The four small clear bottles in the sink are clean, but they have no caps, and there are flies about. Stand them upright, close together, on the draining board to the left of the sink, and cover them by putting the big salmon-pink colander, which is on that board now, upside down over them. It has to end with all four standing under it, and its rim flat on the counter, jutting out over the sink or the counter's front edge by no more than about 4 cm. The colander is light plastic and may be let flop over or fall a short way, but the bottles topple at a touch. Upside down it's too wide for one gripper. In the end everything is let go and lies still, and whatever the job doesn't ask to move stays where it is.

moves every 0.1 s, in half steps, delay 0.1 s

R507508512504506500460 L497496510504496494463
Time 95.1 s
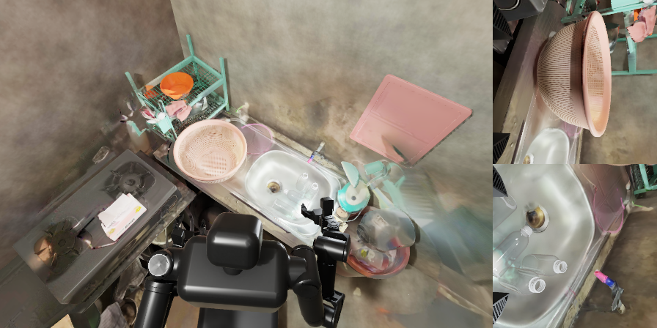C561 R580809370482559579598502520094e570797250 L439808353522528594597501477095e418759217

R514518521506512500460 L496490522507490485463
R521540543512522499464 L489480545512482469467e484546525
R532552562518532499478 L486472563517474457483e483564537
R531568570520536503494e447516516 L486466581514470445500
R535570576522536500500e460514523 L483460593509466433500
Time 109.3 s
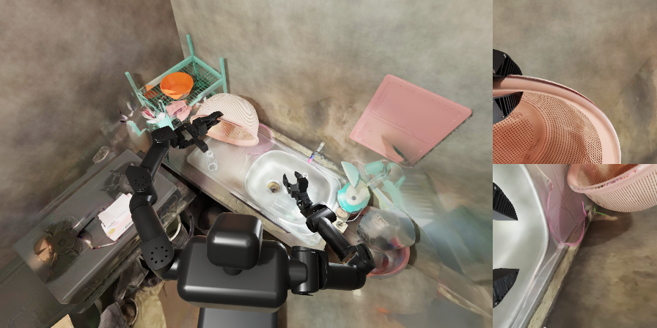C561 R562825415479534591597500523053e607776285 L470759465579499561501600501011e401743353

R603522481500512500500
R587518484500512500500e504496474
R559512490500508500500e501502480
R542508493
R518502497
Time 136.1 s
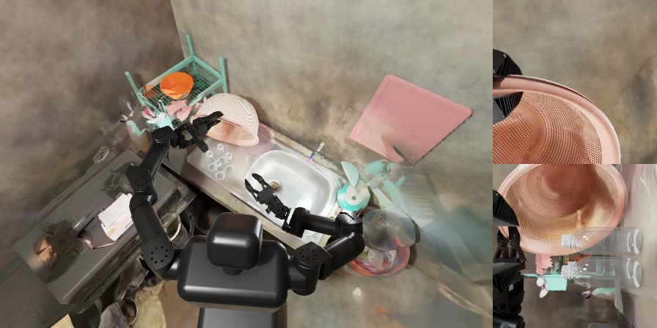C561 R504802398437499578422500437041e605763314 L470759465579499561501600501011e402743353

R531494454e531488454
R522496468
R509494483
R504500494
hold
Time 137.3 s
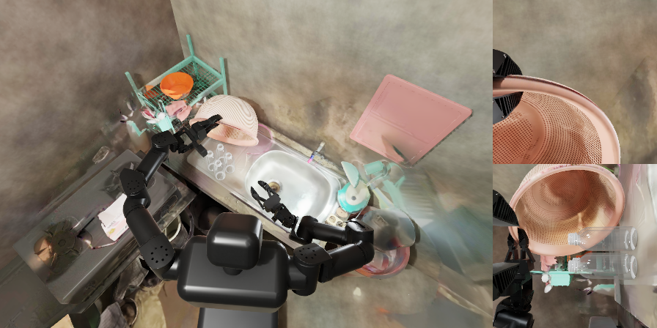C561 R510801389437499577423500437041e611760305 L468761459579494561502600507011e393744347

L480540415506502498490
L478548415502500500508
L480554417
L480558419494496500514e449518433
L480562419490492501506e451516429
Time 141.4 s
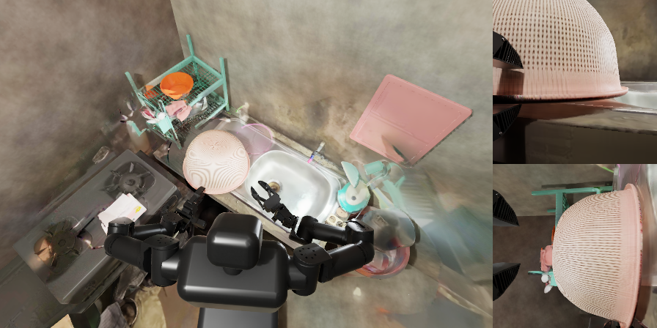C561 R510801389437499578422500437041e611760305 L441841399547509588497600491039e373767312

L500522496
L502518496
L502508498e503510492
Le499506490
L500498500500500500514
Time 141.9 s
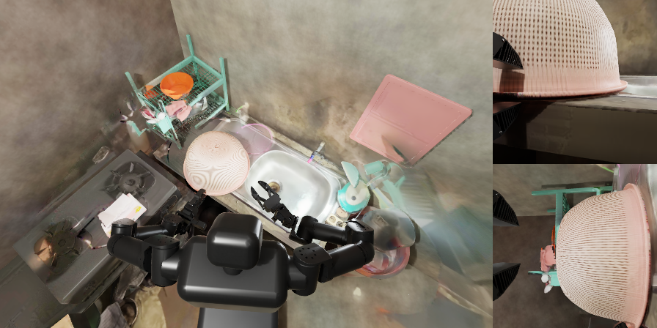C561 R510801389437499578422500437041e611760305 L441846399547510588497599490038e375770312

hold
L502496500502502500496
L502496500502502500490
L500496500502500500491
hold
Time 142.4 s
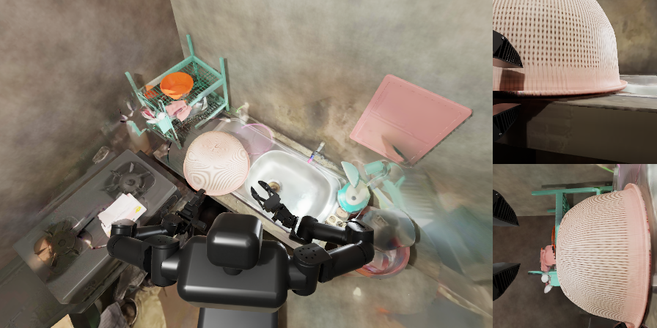C561 R510801389437500578422500437041e611760305 L441846399547511587496599490040e375770311

hold
hold
hold
L500502498500500500516
L500504498500500500516
L493504486500500500512
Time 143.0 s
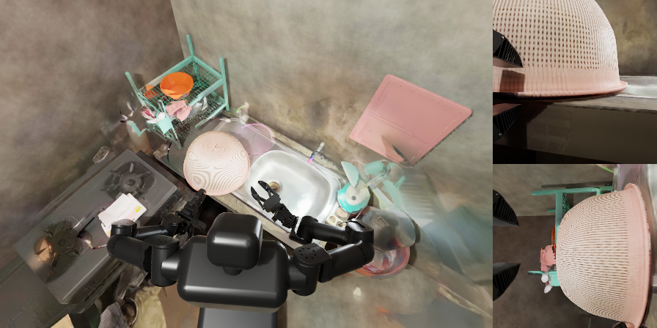C561 R510801389437500578422500437041e611760305 L441846398547510587497599490046e374770311

L488502477500500500505
L475496456
L468490438
L468484438
L474478446
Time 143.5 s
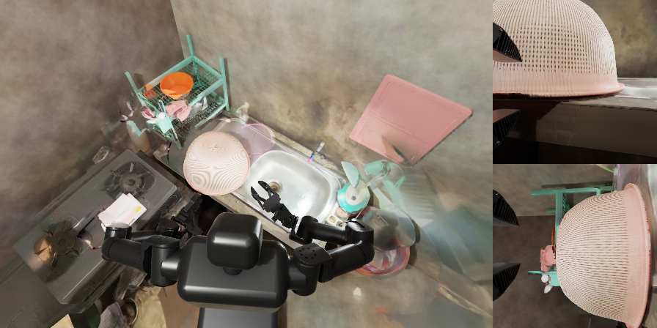C561 R510801389437500578422500437041e611760305 L436844389547509588497600491054e371766307

L483482463
L488490473
L495496486
L498502494
hold
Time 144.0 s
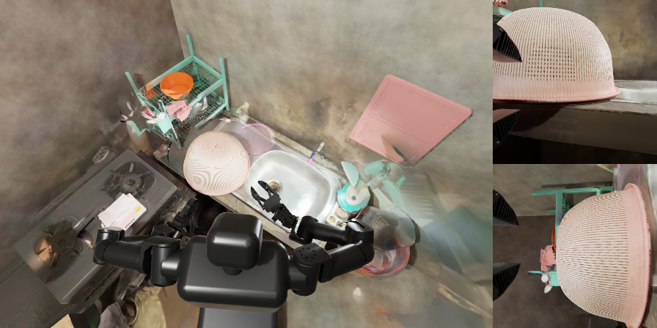C561 R510801389437500578422500437041e611760305 L432840382547510587497600491054e367761303

hold
hold
hold
hold
hold
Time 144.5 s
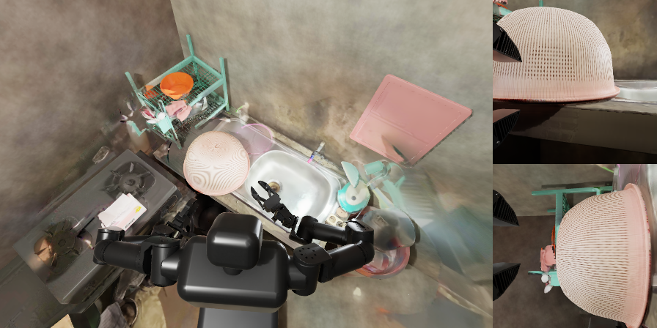C561 R510801389437500578422500437041e611760305 L432840382547510587497599491054e367761303

hold
hold
hold
hold
hold
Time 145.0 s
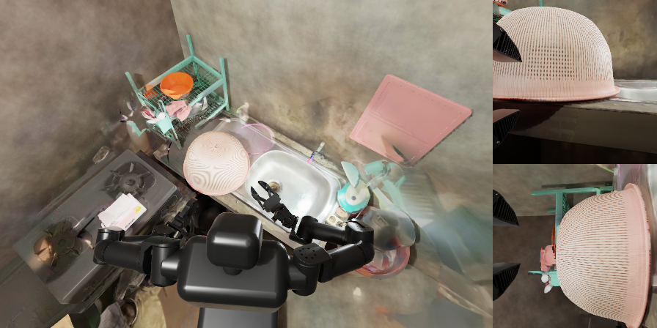C561 R510801389437500578422500437041e611760305 L433840382547510587497599490054e367761303

hold
hold
hold
hold
hold
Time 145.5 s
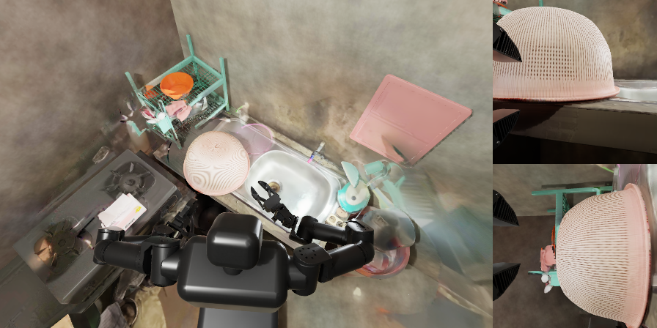C561 R510801389437500578422500437041e611760305 L433840382547510587497599490054e367761303

done
